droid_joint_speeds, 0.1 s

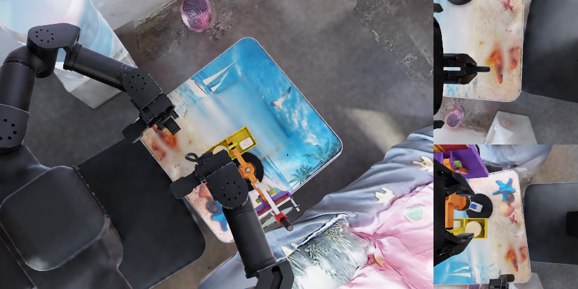R joints -68 -43 91 -114 22 -10 81, 352 -95 237, 2 0 -100, 14 99 0, 71. L joints -48 48 -85 -101 -44 -29 -67, 333 149 99, 0 -4 -100, -2 100 -4, 12. Camera 313 -153 1497, 7 9 -99, 78 -62 0

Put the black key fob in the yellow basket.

[-0.01, -0.17, -0.02, -0.19, -0.02, 0.00, 0.02, 0.31, -0.07, -0.13, 0.02, 0.14, 0.06, -0.05, -0.01, 1.00]
